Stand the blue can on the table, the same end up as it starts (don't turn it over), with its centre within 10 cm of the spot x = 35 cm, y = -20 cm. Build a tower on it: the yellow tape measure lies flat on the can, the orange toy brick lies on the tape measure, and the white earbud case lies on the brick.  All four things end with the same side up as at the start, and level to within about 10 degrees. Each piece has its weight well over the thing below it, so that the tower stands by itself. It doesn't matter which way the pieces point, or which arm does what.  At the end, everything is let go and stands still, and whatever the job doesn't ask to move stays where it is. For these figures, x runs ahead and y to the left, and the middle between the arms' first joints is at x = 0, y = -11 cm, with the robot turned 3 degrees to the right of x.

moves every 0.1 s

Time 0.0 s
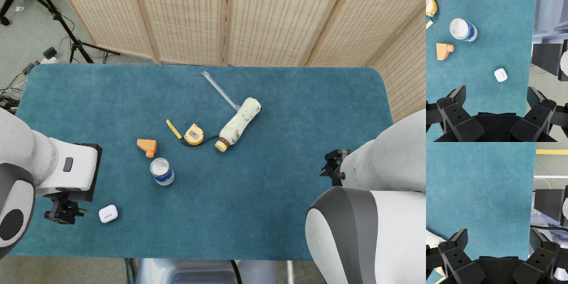C568 R560638273501600501499501400085e554555154 L433639277499600500496500400084e431554158

L504505504
L509511508
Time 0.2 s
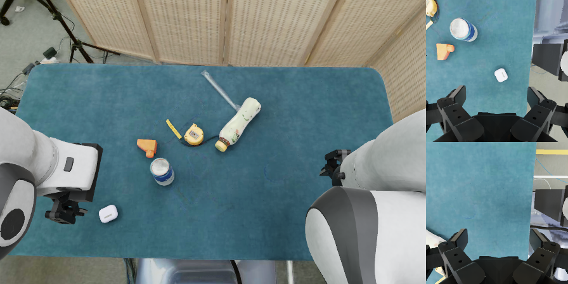C568 R560638273501600501499501400085e554555154 L434640277499600500496500400084e431553160

L520525519
L527534527
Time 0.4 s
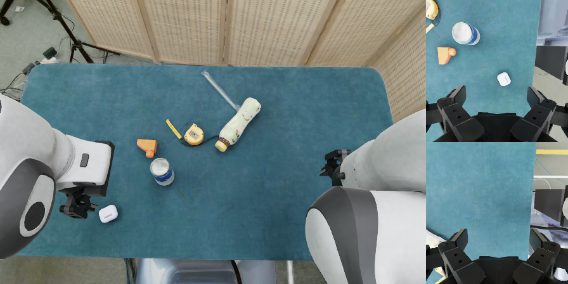C568 R560638273501600501499501400085e554555154 L438645281499600500496500400084e431551166

L534544534
L536547537
